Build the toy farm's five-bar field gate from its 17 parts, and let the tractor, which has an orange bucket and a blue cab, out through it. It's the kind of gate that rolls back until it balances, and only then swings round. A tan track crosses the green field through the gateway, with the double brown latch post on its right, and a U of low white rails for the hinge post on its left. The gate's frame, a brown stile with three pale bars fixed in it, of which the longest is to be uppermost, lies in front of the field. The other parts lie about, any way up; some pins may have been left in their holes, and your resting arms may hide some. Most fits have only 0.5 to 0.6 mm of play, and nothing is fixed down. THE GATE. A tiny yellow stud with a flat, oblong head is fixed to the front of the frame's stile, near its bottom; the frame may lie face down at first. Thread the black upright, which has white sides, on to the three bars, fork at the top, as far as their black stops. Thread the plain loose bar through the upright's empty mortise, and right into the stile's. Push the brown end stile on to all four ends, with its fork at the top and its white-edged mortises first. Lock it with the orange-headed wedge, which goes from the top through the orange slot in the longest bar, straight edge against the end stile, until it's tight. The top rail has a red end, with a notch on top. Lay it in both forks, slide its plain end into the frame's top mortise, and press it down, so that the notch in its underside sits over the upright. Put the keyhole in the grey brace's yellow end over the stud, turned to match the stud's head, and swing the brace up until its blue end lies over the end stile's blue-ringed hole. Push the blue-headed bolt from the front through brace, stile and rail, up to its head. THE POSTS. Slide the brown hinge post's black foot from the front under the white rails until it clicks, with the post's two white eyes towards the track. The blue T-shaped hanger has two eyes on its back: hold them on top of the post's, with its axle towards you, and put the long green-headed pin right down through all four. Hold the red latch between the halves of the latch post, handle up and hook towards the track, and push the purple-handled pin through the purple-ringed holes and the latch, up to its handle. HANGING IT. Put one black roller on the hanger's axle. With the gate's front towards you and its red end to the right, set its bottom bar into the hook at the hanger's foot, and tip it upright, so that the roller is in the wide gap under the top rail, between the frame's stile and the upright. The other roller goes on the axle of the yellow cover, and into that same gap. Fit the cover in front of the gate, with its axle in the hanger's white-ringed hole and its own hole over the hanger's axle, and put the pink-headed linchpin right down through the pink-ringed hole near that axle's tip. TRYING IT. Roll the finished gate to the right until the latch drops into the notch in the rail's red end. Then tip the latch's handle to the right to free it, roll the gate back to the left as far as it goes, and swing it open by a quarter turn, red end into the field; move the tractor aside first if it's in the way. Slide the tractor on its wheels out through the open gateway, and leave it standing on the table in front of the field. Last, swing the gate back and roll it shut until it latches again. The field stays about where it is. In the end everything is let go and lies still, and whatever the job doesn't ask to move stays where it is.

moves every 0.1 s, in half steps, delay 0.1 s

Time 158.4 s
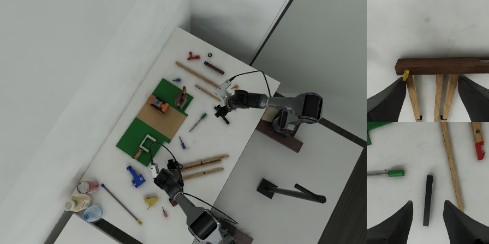C581 R545844316485599506575508566037 L494862242526596507475500597065

R525518471491508473500
R527518470491508473500
R528508477493506476500
R529504483494502482500
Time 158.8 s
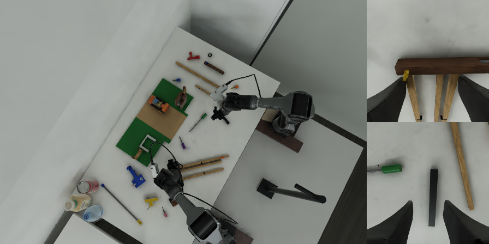C581 R544850313495600502578503563037 L494862242526596507475500597065

R531500489497500488500
R529500490498500489500
R530502492498500489500
R530504492498500489500
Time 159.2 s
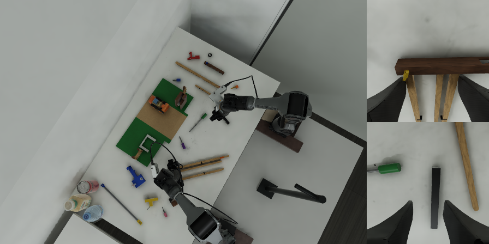C581 R543852312497600501579502562037 L494862242526596507475500597065

R530506492499498491500
R530500492499498491500
R531494493499498491500
R531488493498498489500
